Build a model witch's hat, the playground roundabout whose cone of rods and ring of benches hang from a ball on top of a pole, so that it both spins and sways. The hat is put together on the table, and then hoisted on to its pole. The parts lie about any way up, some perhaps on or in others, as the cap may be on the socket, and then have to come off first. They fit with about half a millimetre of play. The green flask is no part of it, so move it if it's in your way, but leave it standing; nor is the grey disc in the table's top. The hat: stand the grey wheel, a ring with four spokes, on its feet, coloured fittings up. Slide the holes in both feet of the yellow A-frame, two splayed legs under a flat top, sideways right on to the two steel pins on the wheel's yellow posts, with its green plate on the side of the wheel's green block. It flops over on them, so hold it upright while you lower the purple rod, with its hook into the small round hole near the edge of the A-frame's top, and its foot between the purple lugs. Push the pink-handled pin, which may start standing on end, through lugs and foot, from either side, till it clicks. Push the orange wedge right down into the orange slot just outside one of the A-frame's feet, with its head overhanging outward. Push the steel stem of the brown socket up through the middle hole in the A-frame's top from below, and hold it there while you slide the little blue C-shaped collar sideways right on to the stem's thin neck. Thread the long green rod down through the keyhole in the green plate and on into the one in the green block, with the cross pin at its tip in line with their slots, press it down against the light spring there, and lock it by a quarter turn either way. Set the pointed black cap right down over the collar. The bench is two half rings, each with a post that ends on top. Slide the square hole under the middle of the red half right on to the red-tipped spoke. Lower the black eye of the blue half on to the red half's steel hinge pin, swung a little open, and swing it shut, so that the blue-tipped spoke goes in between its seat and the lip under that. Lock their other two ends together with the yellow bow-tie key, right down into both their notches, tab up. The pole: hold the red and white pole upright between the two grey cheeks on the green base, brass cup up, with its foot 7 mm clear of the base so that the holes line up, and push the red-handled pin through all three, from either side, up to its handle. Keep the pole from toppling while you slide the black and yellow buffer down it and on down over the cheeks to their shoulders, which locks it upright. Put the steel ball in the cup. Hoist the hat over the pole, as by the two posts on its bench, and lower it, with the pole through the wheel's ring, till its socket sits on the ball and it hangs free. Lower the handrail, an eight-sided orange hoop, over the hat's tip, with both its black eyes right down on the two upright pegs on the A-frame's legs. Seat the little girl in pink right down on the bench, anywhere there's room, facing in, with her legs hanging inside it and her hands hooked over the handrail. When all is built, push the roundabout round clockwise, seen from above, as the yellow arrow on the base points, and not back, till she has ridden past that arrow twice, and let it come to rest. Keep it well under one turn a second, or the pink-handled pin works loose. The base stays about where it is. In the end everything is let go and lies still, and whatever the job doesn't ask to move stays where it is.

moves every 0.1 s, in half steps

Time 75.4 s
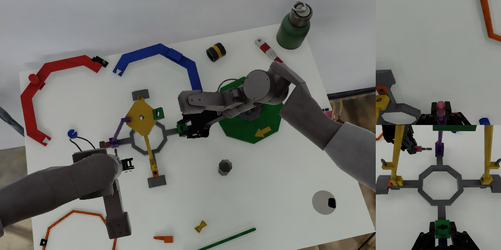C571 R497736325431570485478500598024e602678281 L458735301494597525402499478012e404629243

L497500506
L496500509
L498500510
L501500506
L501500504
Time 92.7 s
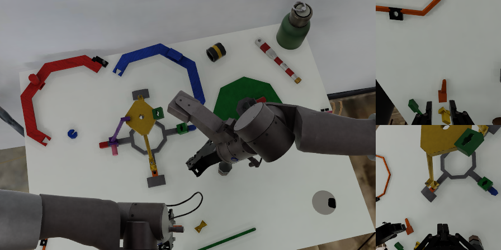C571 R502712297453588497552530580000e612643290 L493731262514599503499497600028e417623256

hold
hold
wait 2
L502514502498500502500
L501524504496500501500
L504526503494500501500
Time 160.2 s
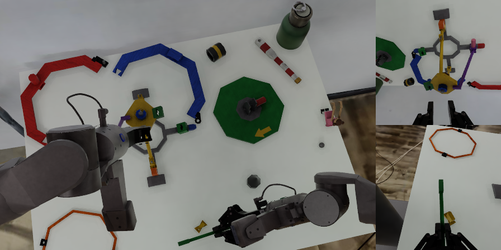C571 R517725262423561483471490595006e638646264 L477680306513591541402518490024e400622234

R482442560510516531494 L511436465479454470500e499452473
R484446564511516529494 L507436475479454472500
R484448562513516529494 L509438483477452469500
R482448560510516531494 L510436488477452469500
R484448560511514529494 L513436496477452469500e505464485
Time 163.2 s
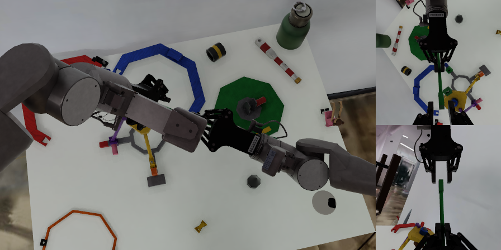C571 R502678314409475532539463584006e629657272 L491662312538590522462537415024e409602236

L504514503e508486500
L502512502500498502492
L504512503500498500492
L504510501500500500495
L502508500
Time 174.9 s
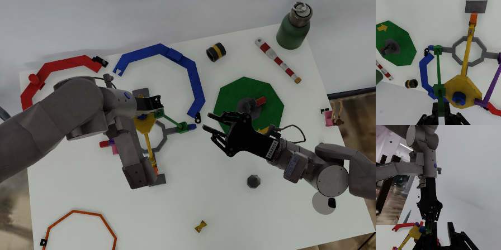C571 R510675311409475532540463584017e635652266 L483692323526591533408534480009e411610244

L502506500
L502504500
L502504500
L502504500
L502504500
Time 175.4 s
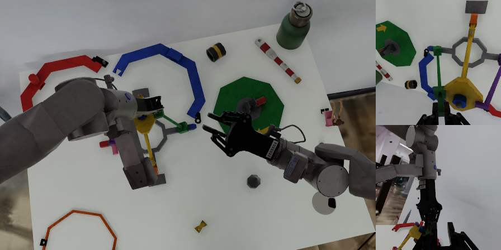C571 R510675311409475532540463584017e635652266 L483694323526591533408534479009e411611244

L504504501
L504504501
L502506500
L502506500
L502504500
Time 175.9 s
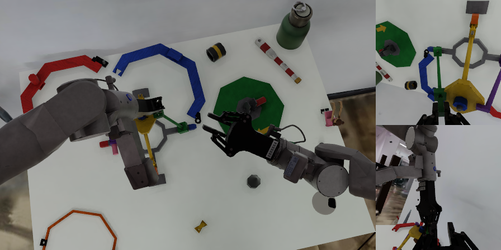C571 R510675311409475532540463584017e635652266 L483695323526591533408534480009e411611245

L502504500
L502504500
L502506500
L502506500
L502506500
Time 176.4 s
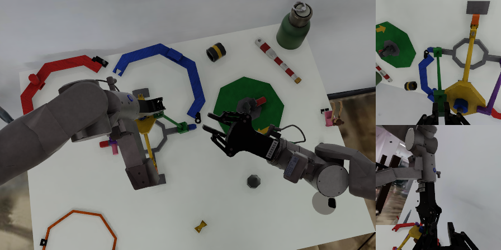C571 R510675311409475532540463584017e635652266 L484696323526591533408534480009e411611245

L502504500
L502504500
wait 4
L500502500498494502492
L500502500496488499492
L500502500492480498492
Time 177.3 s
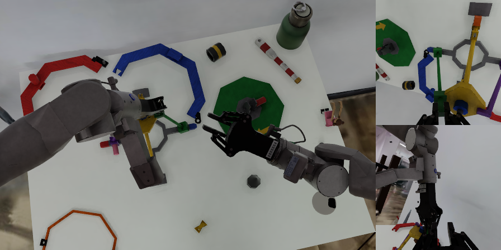C571 R510675311409475532540463584017e635652266 L484696323525591533410534473009e412611246

L498502498490472500492
L498502498488468500492
L498502498486466499492
L498502498486464497492
L498502498486464497492
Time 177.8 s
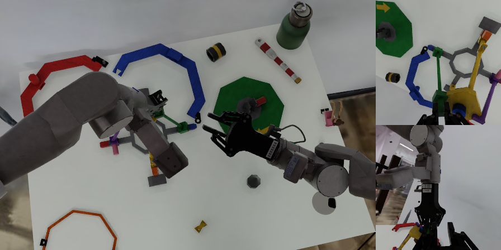C571 R510675311409475532540463584017e635652266 L484696323517594529424531443009e415610249

L500502498486464497492
L500502498486464499492e511512516
L500502498486464499492e511512516
L500502498486464497492
L500502498486464497492
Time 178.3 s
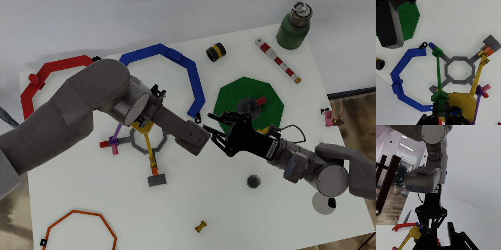C571 R510675311409475532540463584017e635652266 L483696323511597523446525420009e418612253

L500502498486464497492
L500502498486464497492
L500502498486464497492
L500502498486464497492
L500502498486464497492e522492512
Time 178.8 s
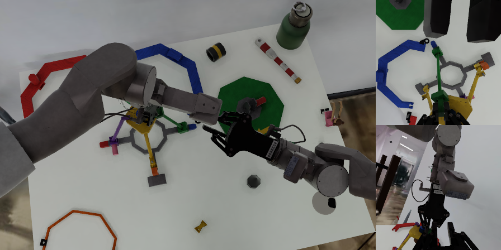C571 R510675311409475532540463584017e635652266 L483696323507599514476516404009e422612256

L500502498486462497492e524490513
L498502500486464499492
L498502500486464499492
L498502498486464497492
L498502498488470498492
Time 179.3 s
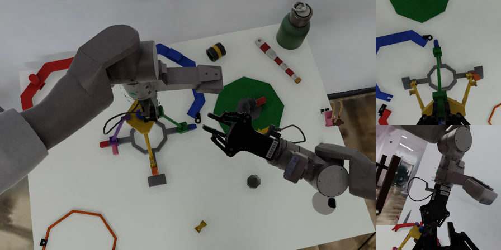C571 R510675311409475532540463584017e635652266 L483696323507600504512503401009e427611259

L500502498490476498492
L500502498494484499492e514486503
L500502498496490499492e514482501
hold
hold
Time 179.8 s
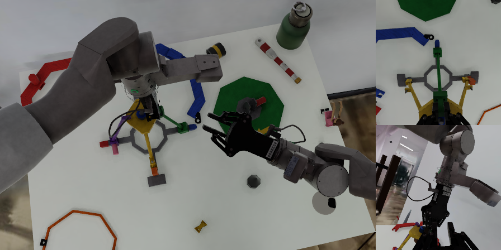C571 R510675311409475532540463584017e635652266 L484696323508600501522499403009e429610260

hold
hold
L498502500500500500514
L498502500500500500508
L498502498500500500505
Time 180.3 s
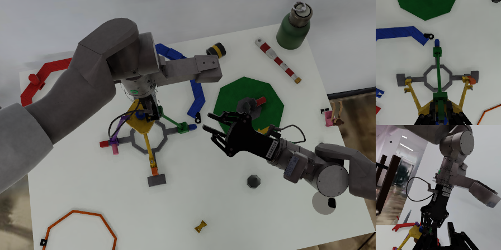C571 R510675311409475532540463584017e635652266 L483697322507600501522499403017e429610260

hold
hold
hold
L500492502
L500488502
L500478502500500500505
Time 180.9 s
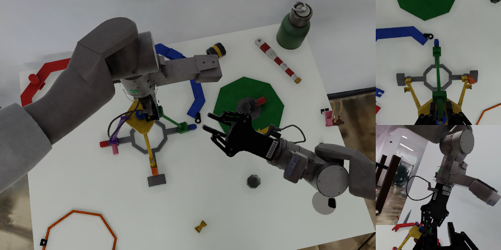C571 R510675311409475532540463584017e635652266 L483695322507600501522499403017e429609260

L498472502500500500505e512470492
L498464502e514462489
L493460505
L495468503
L497480504
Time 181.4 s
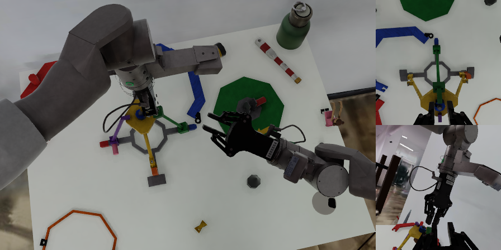C571 R510675311409475532540463584017e635652266 L483688322508600501523499403020e431603257

L498492502
Le509488498
Le509488498
hold
hold
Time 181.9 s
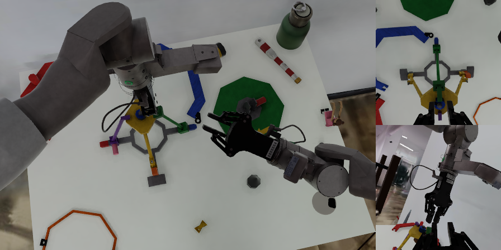C571 R510675311409475532540463584017e636652266 L482687322508600501522499403020e431602256

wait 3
R507510497500496492500 L486502499500498498500
R513518494499492485500 L469506500503496494500
R528534493499486473527 L435512502504490491500
R537548489497480461527 L413518500505488487500
R548554493496478455518 L392522502507486483500
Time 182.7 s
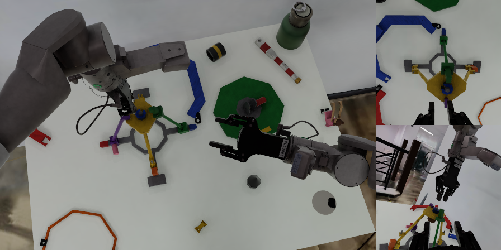C571 R516684307402498519518459589042e640646261 L469689323515599506528502404020e420604250

R552554492499476453500 L388524499510486481500
R554558494499476451500 L384524500510484481500
R551556498499476451500 L386524499507484483500
R549552497499476453500 L384524500507484483500
R550554495499476453500 L384524502508484481500
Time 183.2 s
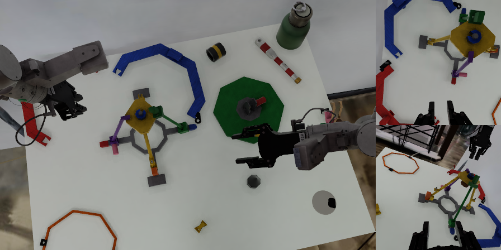C571 R529701302409541495478463590044e642641256 L441694325529594517539505408020e404613236

R550556495497474453500 L400522501507484485500e460546456
R548554493497474451500 L418518501504486489500e472540466
R546554495499474451500 L453510499502494490500
R544554492499472453500 L467508500501496494500
R545556490497472453500 L488504500
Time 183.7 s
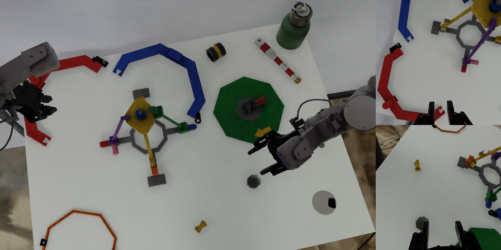C571 R542716299440576474444484581044e638641264 L427697325535591522546504412020e398619229

R545558488497472453500e466514550 L494502499
R527558487497480465500e469516543
R505556485498488479500
R497542483498494489500
R492528486
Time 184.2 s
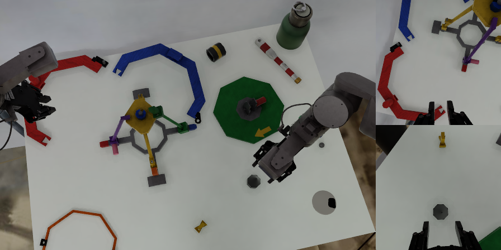C571 R546728296462586466432499573044e632644272 L426697325535591523547504412020e398620229

R495514495
R500508498
hold
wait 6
R495512495
R490522490
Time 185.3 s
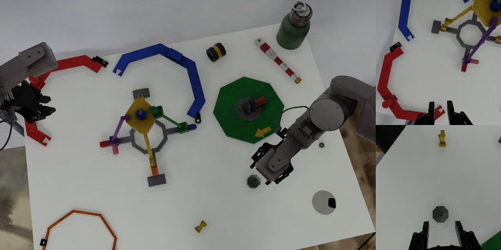C571 R546731295462586466432499574044e632645273 L426697325535591522547504412020e398620229

R490524486
R492520488
R493516493
R495514493
R497512495
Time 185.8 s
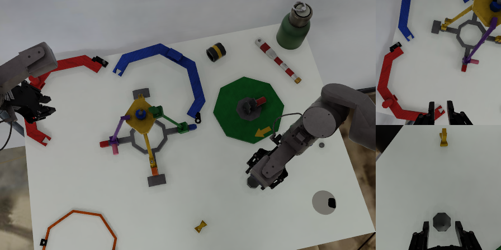C571 R544736293462586466432499573044e630646274 L426697325535591522547504412020e398620229

R497512495500500498493
R495512495500500498493
R495508495500500500495
R497504495e497492507
R500502498500500500462e497490506
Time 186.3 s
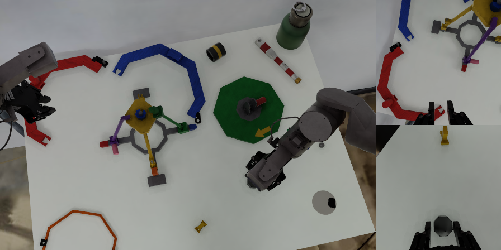C571 R543738292463587466432500574038e630646275 L426697325535591522547504412020e398620229

R500498500500498500462
R498496502500500500470
R498496502500500500469
R498498500500500500469
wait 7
R502484500
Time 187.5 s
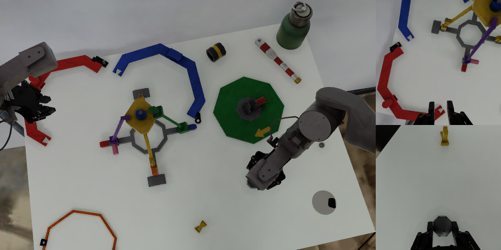C571 R543737292463587466432500573031e629645276 L426697325535591522547504412020e398620229

R502468502
R488438510
R475414516502504500490
R455400524504506503490
R445400530504506503490
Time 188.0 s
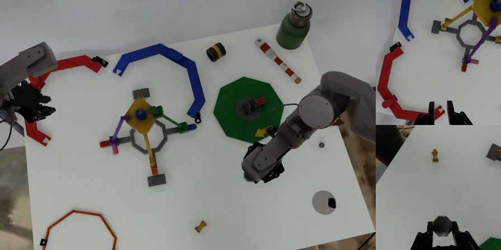C571 R537720294463586466435501576031e629641277 L426697325535591522547504412020e398620229

R432406534502506500490
R424414536502506500490
R417420541504508501490
R412424542504510501490
R410428544502508500490e430458548
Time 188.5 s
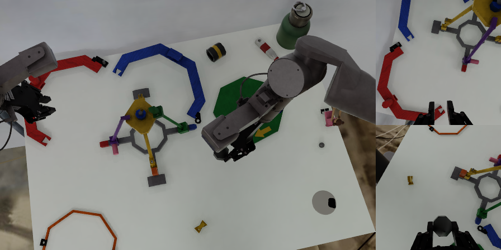C571 R517700302460587469440501580031e616635287 L426697325535591522547504412020e398620229

R410432544502508500490e424452545
R409436548504510501490
R408436545502510500490
R417448539502510500490
R428458533502508500490
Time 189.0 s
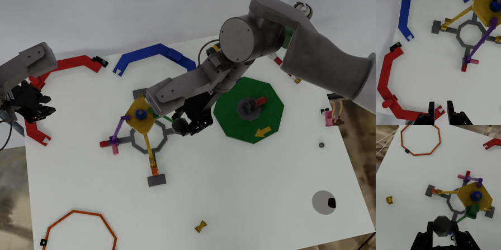C571 R496686312458587473447501585031e598627296 L426697325535591522547504412020e398620229

R437464529502508500490e439466511
R460474519e460466505
R459490525502504500490
R448500529500506500490
R442502526500506500490
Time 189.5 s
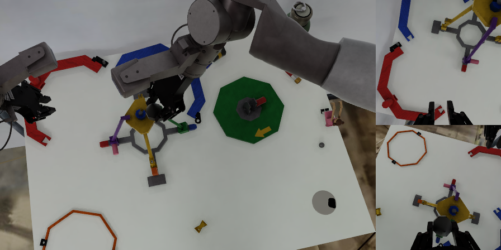C571 R485682317457587476451500587031e586622298 L426697325535591522547504412020e398620229

R455502520500506500490
R471512515e471492501
R482522511e480494500
R490524510
R490518508500504500490
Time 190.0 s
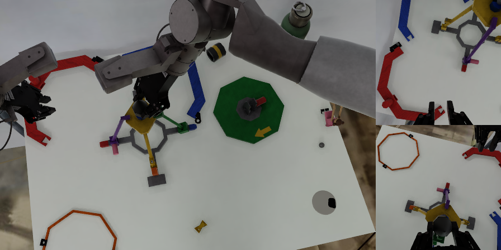C571 R477685320456587477453500588031e578622299 L426697325535591522547504412020e398620229

R491516506
R495516505
R497516504
R499516504
R501516504e496494499
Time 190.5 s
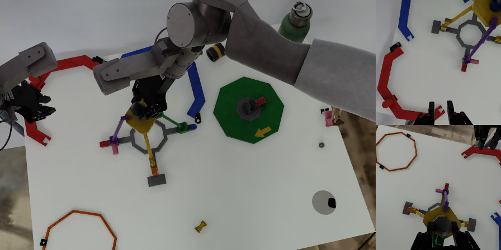C571 R476689320456587477454501589031e577624299 L426697325535591522547504412020e398620229

R501510504e498492500
R501504504
R499498504
hold
R501500504
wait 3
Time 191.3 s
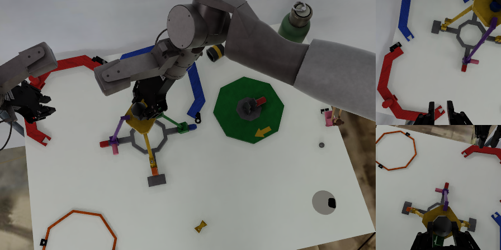C571 R476690320456587477454500589031e577623299 L426697325535591522547504412020e398620229

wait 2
R500506500
R500510502
R500514500
R500516500
R500512498
R500508498
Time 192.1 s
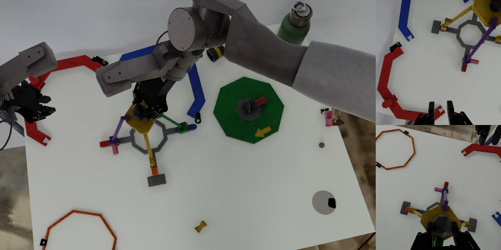C571 R476692321456587477455500589031e577624299 L426697325535591522547504412020e398620229

R500506498
R500508498
R500508498e496490499
R500508498e496490497
R500504500
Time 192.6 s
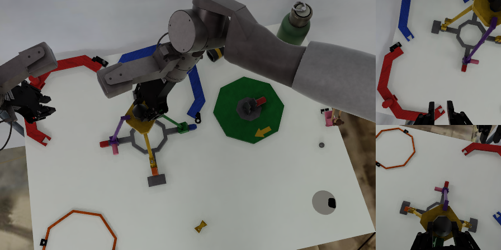C571 R476693321456587477455500589031e576623299 L426697325535591522547504412020e398620229

R498504498
R500504498
R500506498
R500510498
R500514498
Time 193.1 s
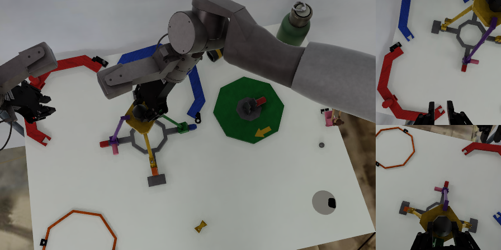C571 R476694321456587477454500589031e576623299 L426697325535591522547504412020e398620229

R500512498
R500508498
R500506500
R500506500
R500504498
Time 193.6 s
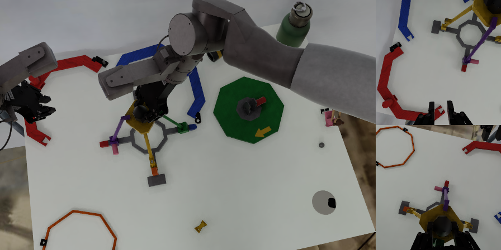C571 R476696321456587477454500589031e576624299 L426697325535591522547504412020e398620229

hold
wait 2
R500502498500500500514
R500502500500500500507
R500502500500500500506
hold
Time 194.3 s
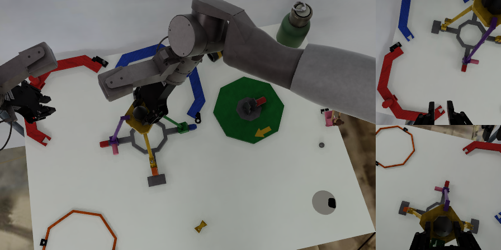C571 R476696321456587477454500589038e576624299 L426697325535591522547504412020e398620229

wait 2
R502496502
R504490503
R509480506500500500505
R513474509500500500505
R515466509
R516462511
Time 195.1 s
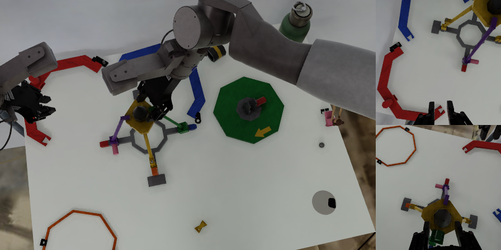C571 R479693322457587477454501589042e578622299 L426697325535591522547504412020e398620229

R511468508
R505478505
R502488500
R500492500
R498494500
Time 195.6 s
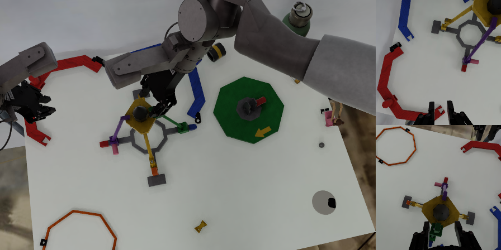C571 R481689323456587477454500589042e579620298 L426697325535591522547504412020e398620229

R498494498
R498494498
hold
hold
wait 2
L493506507502494500500
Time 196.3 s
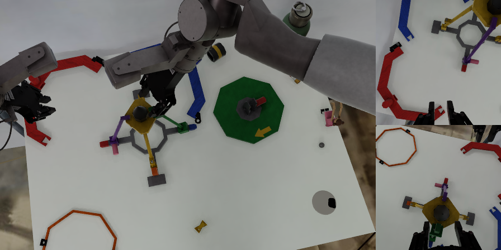C571 R480688323456587477454500589042e579620298 L426697325535591523547504412020e398620229

L483514513502490500500
L466526526504482499513
L454534538507476497513
L466528526502482498509
L467528524502482498500
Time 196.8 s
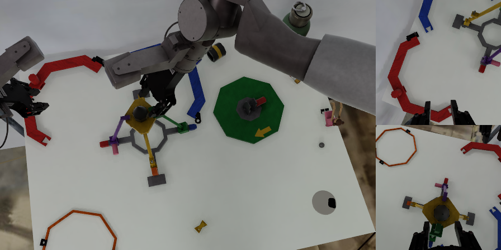C571 R480688323456587477454500589042e579620298 L418703332532589532560506421033e398624231

L462530538506476499500
L459534533504478499500
L461534531504478499500
L456536538506474499500
L461534531504478499500
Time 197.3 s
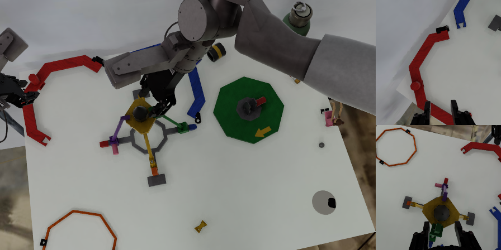C571 R480688323456587477454500589042e579620298 L407711341525587543576509436033e399629234

L461534531502480498500
L461532533505478497500
L463530532504480499500e507536516
L478522518502488500500e504528509
L493520517502492498500
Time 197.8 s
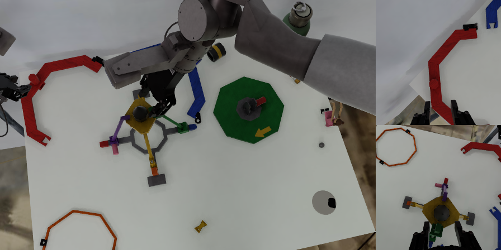C571 R480688323456587477454500589042e579620298 L399717347519585548585510448033e400635238

L497522518
L497522518500496500500
L499518514
L500514512502496500500
L500512510
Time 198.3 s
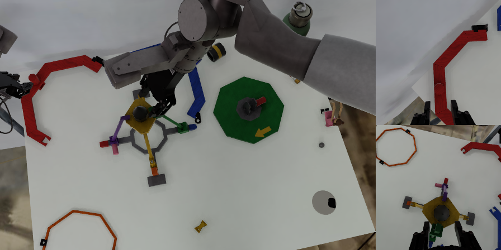C571 R480688323456587477454500589042e579620298 L398721351517585550587511452033e402638241

L502510509
L504510509
L506512509
L505508505
L504504503
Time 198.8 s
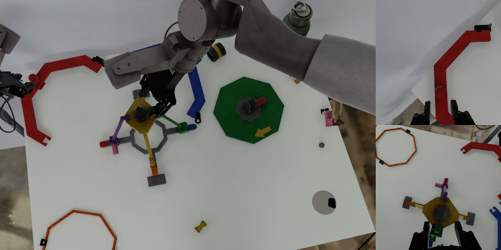C571 R480688323456587477454500589042e579620298 L398724352517585550587511452033e404640243

hold
L504500501
L506500501
L506498503
L502498502
